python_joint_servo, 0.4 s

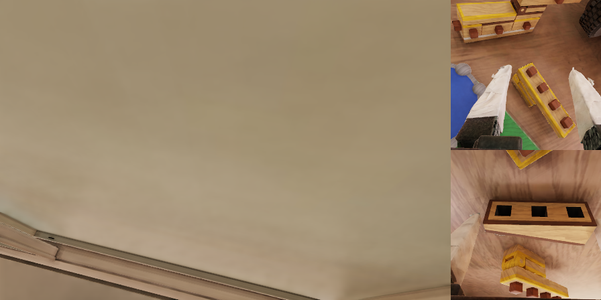R joints 7 119 -43 -39 -3 9, 174 -295 34, -17 1 -98, -10 -100 0, 100. L joints -16 118 -59 5 -45 106, 116 113 144, -56 -73 -38, -82 46 34, 48. Camera 521 97 952, -45 -9 -89, -19 98 0
right.servo_j([0.116, 2.078, -0.753, -0.681, -0.058, 0.164])
right.gripper.move(0.100)
left.servo_j([-0.271, 2.058, -1.022, 0.092, -0.782, 1.849])
left.gripper.move(0.048)

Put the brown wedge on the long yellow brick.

right.servo_j([0.113, 2.121, -0.792, -0.679, -0.058, 0.163])
right.gripper.move(0.097)
left.gripper.move(0.049)
